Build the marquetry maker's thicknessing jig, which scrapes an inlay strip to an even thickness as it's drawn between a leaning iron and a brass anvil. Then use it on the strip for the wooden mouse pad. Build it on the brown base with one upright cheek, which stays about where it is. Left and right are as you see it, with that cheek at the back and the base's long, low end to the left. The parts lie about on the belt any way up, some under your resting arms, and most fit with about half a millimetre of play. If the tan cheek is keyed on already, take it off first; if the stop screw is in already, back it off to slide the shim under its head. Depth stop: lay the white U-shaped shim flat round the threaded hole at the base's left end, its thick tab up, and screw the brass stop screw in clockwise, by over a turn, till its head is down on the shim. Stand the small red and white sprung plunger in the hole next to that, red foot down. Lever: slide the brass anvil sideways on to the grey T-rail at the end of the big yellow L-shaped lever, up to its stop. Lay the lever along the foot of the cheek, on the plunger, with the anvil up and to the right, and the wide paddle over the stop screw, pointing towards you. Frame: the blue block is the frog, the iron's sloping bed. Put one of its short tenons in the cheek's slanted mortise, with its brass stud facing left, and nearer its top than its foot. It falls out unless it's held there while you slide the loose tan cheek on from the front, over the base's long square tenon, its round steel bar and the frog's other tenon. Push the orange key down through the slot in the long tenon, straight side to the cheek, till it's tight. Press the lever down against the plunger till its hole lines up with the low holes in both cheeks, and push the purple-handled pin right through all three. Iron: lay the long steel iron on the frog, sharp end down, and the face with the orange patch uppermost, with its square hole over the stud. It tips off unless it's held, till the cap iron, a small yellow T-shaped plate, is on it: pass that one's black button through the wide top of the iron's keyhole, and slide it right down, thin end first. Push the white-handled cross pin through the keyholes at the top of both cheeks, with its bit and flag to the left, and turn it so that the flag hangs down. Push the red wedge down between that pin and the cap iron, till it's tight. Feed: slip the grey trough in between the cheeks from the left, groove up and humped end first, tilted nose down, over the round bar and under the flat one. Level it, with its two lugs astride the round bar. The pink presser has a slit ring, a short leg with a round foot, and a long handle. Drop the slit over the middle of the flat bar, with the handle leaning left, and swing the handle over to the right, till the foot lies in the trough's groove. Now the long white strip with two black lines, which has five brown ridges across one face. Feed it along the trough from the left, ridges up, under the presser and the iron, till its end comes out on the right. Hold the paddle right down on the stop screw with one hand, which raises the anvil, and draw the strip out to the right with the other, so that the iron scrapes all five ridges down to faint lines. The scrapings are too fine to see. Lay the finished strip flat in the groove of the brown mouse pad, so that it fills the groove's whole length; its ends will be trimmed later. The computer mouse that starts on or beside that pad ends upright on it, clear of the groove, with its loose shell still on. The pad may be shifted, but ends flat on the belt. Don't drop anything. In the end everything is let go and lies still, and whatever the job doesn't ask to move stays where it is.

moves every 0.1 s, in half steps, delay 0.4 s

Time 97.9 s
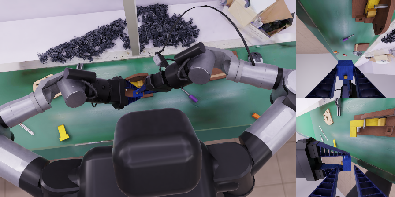C578 R494727302430571493571570507036e601661286 L492733302570571507491500600037e387671261

R490510499
R494506500
R498502500498502500464
R500500500500502500464
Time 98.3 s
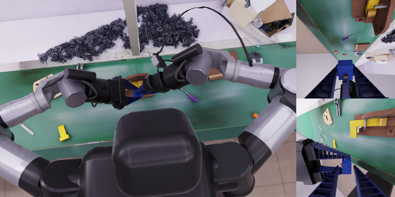C578 R492729302430571493571570507036e600662287 L492733302570571507491500600037e387671261

R500500500500502500478
R500500500500500500478
R500500500500500500478
hold
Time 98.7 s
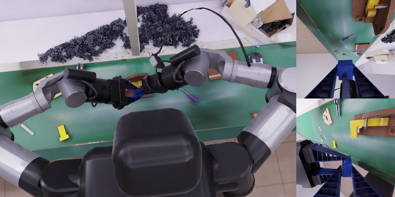C578 R491730302430571493571570506023e599663288 L492733303570571507491500600037e387671261

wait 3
L500500500500498498514
L500500500500498498511
L500500500500500500509
hold
hold
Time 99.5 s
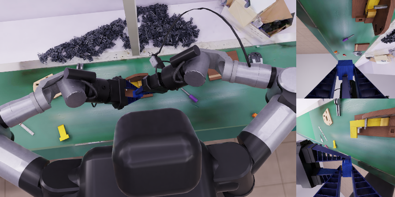C578 R491730302430571494571570506023e599663288 L492733303570571507491500600038e387671261

hold
hold
hold
hold
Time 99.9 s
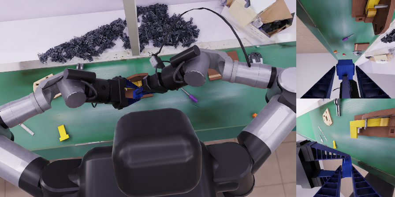C578 R491730302430571494571570506023e599663288 L492733303570571507490500600047e387670260

hold
L476476498
L452452497
R509516511501500492490 L452452497
R516532523501498486490 L460462493
R523552542503496480490 L465466491
R532568554504496474490 L464466493
R536574559504496472490 L458490499503506508515
R534574559504496474490 L454516503509510517515
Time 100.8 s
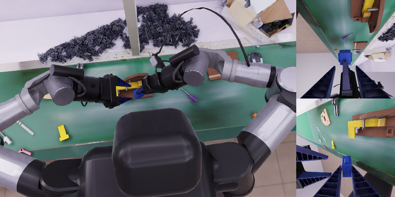C578 R492732303433574493573568506023e598663289 L484725302570571507490500600047e383664256

R527560546504498478490 L431536509516516529508
R521544536503500482490 L413548512519522537500
R514528523503498488490 L407550515519522537500
R511518517503498492490 L407548513519522535500
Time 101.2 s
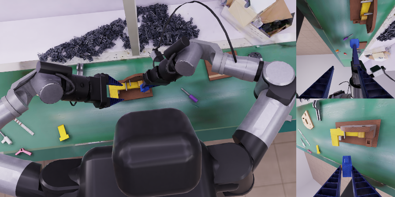C578 R498746314447585493584553510023e591666294 L476721302567574506494497600058e381659251

R505510510 L405548511518520535500
R504506506500500496490 L405550511516520533500e495504486
R502504502 L405550511516520531500e493506483
L407550509514518529500
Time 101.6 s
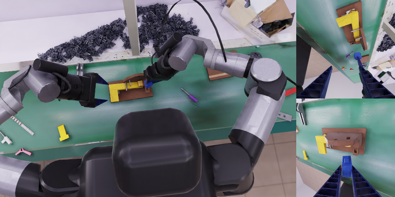C578 R502755320457590494589544512023e585668297 L458730304547588509512483598062e380656250

L407550509514518531500
L407552507516516531500
L407550507516518529500
L410552503514520529500
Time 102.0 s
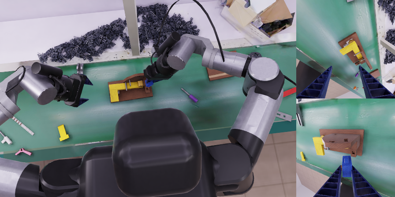C578 R502756321459591494590542512023e584668297 L438740308527595516533476591062e379656247

L405552505514518529500
L406552503514516529500
L405552505514516531500
L408552503514518531500
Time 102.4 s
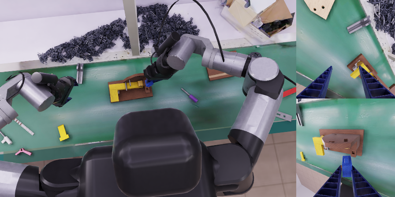C578 R502756321459591494590542512023e583668297 L419750311507596526551474582062e378656244

L410554503516520533500
L408554503516520535500e498542478
L410554502516522535500e498550474
L406552503518522535500
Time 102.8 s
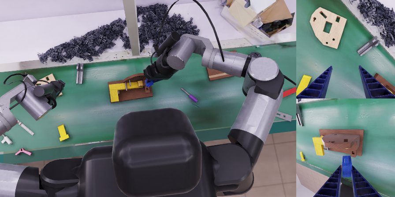C578 R502756321459591494590542512023e583668297 L399760314489592538567478571062e377658241

L426546499514516529500
L444536494509510521500
L464522497505508512500
L474514496503504510500
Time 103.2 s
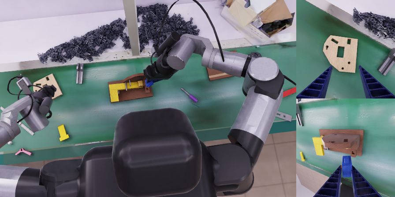C578 R502756321459591494590542513023e583668297 L380770317474580554583490555062e377666237

L486508499502502506500
L492508495
L496504498
L500504498
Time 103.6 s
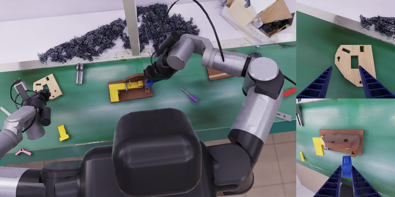C578 R502756321459591494590542513023e583668297 L369776318468572562588499547062e378673234

hold
hold
hold
hold
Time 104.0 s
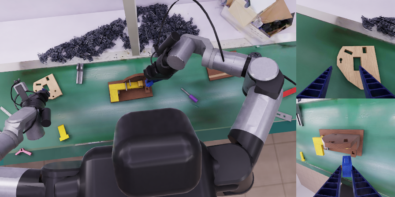C578 R502756321459591494590542513023e583668297 L368776318467571562588500547062e378675234

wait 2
L496520506
L491534511502502500500
L491528511
L489524507
L491522509
L493518510
L493512508
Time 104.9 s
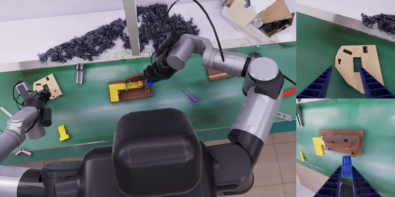C578 R502756321459591494590542513023e583668297 L367781319468570563589499546062e379679234

L496510506
L495510508
L498506506
L498506506
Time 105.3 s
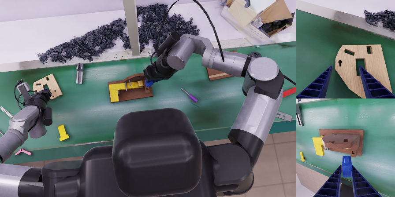C578 R502756321459591494590542513023e583668297 L366786320467570563589499546062e381683235

L498510506
L498506504
L498500502500500502460
L500498502500500502460
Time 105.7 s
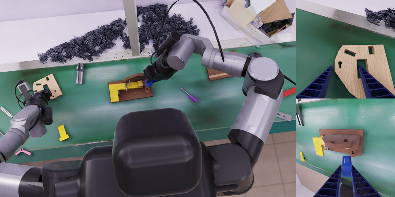C578 R502756321459591494590542513023e583668297 L365788321467570563589499546062e382685236

L502498502500500500460
L502500502500500500460
L502500502500502500460
hold
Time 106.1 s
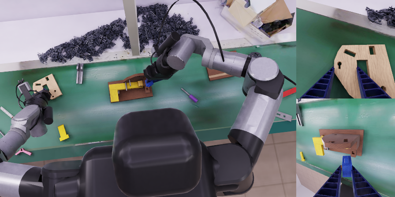C578 R502756321459591494590542512023e583668297 L365789321467570563589500546049e383686237

hold
hold
hold
hold
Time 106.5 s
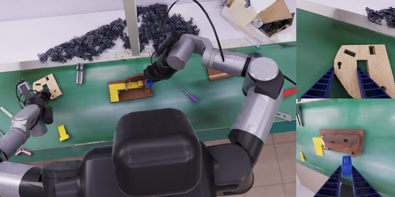C578 R502756321459591494590542512023e583668297 L365789322467570563589500546049e382685237

hold
R494514506 L505476492
R485528509 L509452483
R483536507 L514446479
R485538507 L522452479500502502490
R489528507 L551458464499522516490
R494520506 L578460447500540526490
R496510504 L597474433498548528490
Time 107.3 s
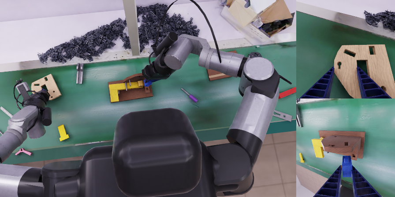C578 R500759322459591494590541513023e581671298 L366783319467570563589501546049e380680235

R498506500 L595478433496548532490
L599480437498546532490
L600478443500548530490e503510464
L604480449504546528490e507522462
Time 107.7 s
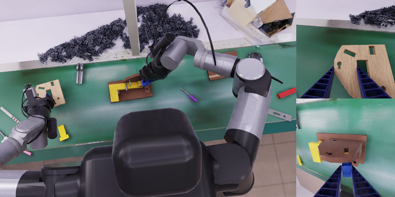C578 R498764323459591494590541513023e577674298 L377774311471565570595515526049e377673229

L603480457508542529490
L607484464510542527490
L609484466510542527490
L608484470512542527490
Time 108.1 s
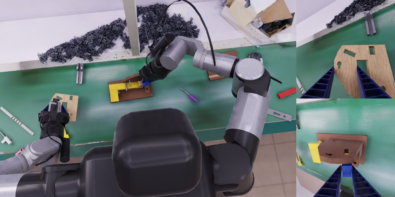C578 R498764323459591494590541513023e577674299 L398769299482559578591539491049e377674223

L610484476514542527490
L607486484520542528490
L607488492524540526490
L606492498524540526490e531552486
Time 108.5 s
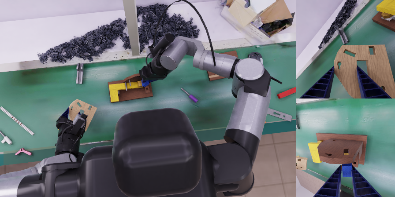C578 R498765323459591494590541513023e577674298 L421765292498550586572560467049e380682218

L610490504526542526490e530548494
L603492511532540526490
L605494522538540525490
L604498536542540523490
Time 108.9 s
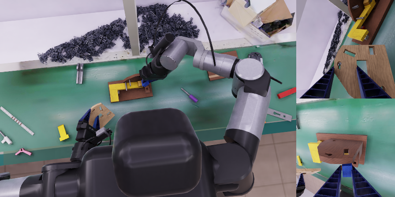C578 R498765323459591494590541513023e577674298 L445761289518538591545579459049e385692216

L599500545546538523490
L575502542539530519490
L554504530529522514490
L535502521519514509490
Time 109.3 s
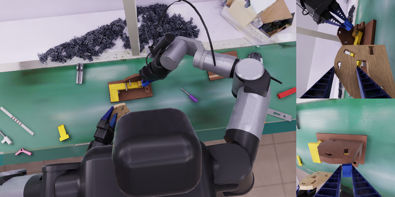C578 R498765323459591494590541513023e577674298 L468759292541519589517594472049e393703218

L523500516512508505490
L511498509508504503490
L506498506
L502498504
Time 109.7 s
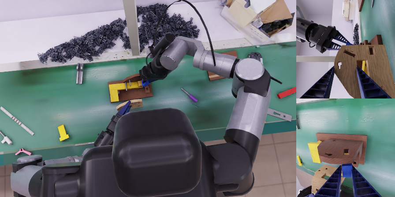C578 R498765323459591494590541513023e577674298 L483760299557504582501600495049e400711228

L500496504
L498498504
L498498504
L500496504
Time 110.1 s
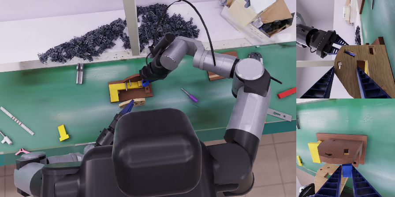C578 R498765323459591494590541513023e577674298 L486760300560501580499600499049e402712230

L500496502
L500496502
L500496504
L500496504
L500496502
L500496502
L500496504
L500496504
L500496502
L500496502
L500496504
L500496504
L500496502
L500496502
L500496504
L500496504
L500496502
L500496502
L500496504
L500496504
R500500504 L500496502
R497502508 L500496502
R498500506 L500496504
R496496504 L500496504
R500496504 L500496502
R500496504 L500496502
R500498506 L500496504
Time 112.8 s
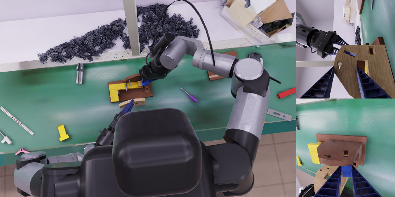C578 R498765324459591494590541513023e576675299 L486760300560501580499600499049e402712230

R498500504 L500496504
R498500504 L500496502
R498498504 L500496502
R498498506 L500496504
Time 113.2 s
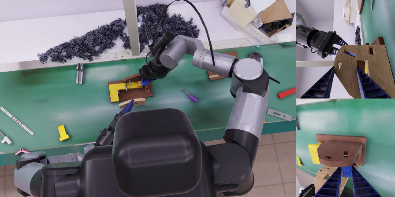C578 R498765325459591494590541513023e576675299 L486760300560501580499600499049e402712230

R498498506 L500496504
R498498506 L500496502
R498498506 L500496502
R498498506 L500496504
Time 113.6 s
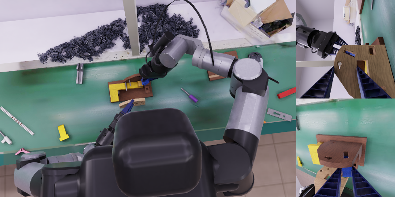C578 R498765325459591494590541512023e575675299 L486760300560501580499600499049e402712230

R498498506 L500496504
R498498506 L500496502
R498498506 L500496502
R498498506 L500496504
R498498506 L500496504
R498498506 L500496502
R498498506 L500496502
R498498506 L500496504
R498498506 L500496504
R498498506 L500496502
R498498506 L500496502
R498498506 L500496504
R498498506 L500496504
R498498506 L500496502
R498498506 L500496502
R498498506 L500496504
R498498506 L500496504
R498498506 L500496502
R498498506 L500496502
R498498506 L500496504
R498498506 L500496504
R498498506 L500496502
R498498502 L500496502
R500498496 L500496504
R500498496 L500496504
L500496502
L500496502
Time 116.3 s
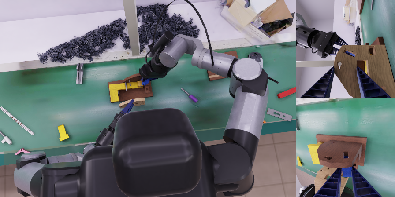C578 R498765325459591494590541512023e575675299 L486760300560501580499600499049e402712230

L500496504
L500496504
L500496502
L500496502
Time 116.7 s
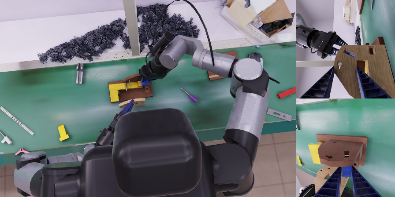C578 R498765325459591494590542513023e576675299 L486760300560501580499600499049e402712230

L500496502
L500496502
L500496502
L500496502
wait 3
R498498502
R498496504
R498498504
R496496504
R496498502
R498498502
R498500504
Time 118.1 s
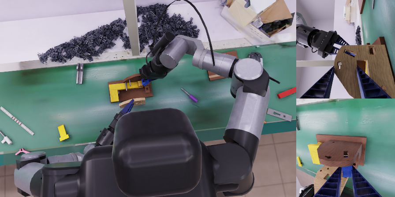C578 R498765325459591494590541512023e576675299 L486760300560501580499600499049e402712230

R498502504
R496500504
R496498504
R496498506
R498498506
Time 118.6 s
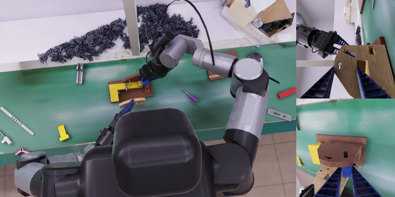C578 R498765325459591494590541513023e576675299 L486760300560501580499600499049e402712230

R498498506
R498498506
R498498506
R498498506
